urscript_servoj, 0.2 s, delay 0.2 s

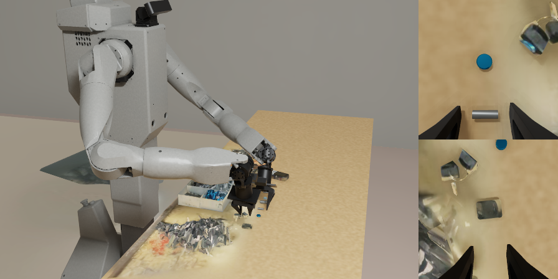R joints -33 -46 41 83 15 -20 80, 601 -275 83, -1 32 -95, 100 -2 -1, 32. L joints 40 17 -60 -68 -1 32 54, 613 -91 14, 4 -53 -85, -100 -9 1, 47. Camera 973 -1651 874, -33 88 -34, 94 35 0
servoj([-0.5727, -0.7982, 0.7142, 1.4400, 0.2630, -0.3509, 1.3893]) # right
rq_move(164) # right
servoj([0.7056, 0.2985, -1.0421, -1.1944, -0.0196, 0.5638, 0.9365]) # left
rq_move(123) # left

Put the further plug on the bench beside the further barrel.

rq_move(162) # right
servoj([0.7267, 0.3272, -1.0340, -1.2761, -0.0138, 0.6307, 0.9676]) # left
rq_move(121) # left
